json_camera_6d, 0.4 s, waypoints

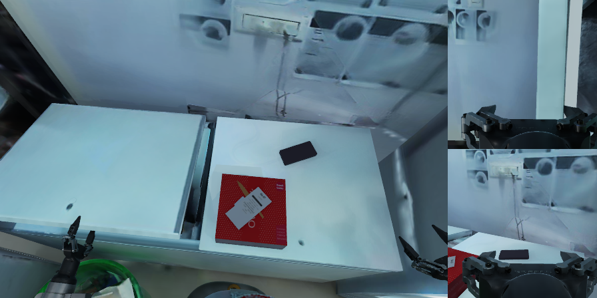R 515 220 682, -28 -64 72, 96 -24 15, 103. L -460 242 857, 9 -83 54, 1 55 84, 103. Camera 1011, 0 -51 -86
{"right": {"position": [0.515, 0.220, 0.682], "rotation": [-0.075, -0.728, -0.682, 0.958, -0.242, 0.153], "gripper": 0.103}, "left": {"position": [-0.460, 0.242, 0.857], "rotation": [0.996, 0.074, -0.056, 0.006, 0.546, 0.838], "gripper": 0.103}}

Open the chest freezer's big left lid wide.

{"right": {"position": [0.515, 0.220, 0.682], "rotation": [-0.075, -0.728, -0.682, 0.958, -0.242, 0.153], "gripper": 0.103}, "left": {"position": [-0.455, 0.164, 0.786], "rotation": [0.995, 0.087, -0.049, -0.002, 0.510, 0.860], "gripper": 0.103}}
